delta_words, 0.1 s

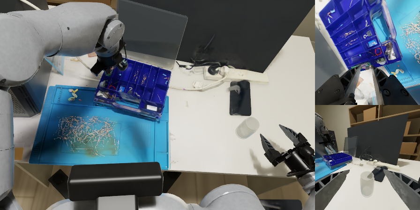R 472 696 311, -44 14 89, 90 0 44, 82. L -66 722 530, 7 98 21, -58 21 -79, 26. Camera 843, 12 87 48, 99 -14 0

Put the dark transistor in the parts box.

R open 1 L right 22 away 36 tipaway 2 ccw 12 tipright 2 close 26
